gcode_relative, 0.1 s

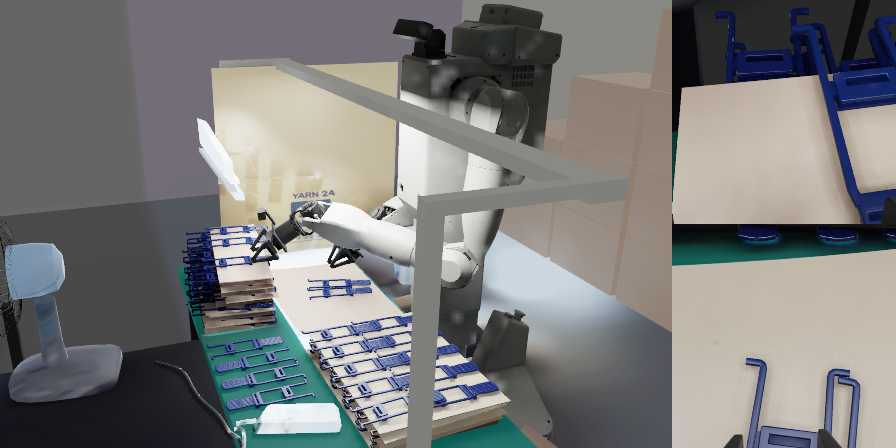R 315 -185 119, 77 -5 -63, -6 -100 1, 28. L 581 -111 218, 82 -18 -55, -21 -98 0, 78. Camera 950 1645 960, -31 -89 -34, -94 33 0

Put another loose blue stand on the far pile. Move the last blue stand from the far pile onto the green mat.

T1 G91 G1 X-8.5 Y4.0 Z-3.7 A-0.1 B0.2 C-0.1 S27.5
T2 G91 G1 X-2.3 Y-8.7 Z1.0 A0.1 B0.0 C-0.3 S79.8
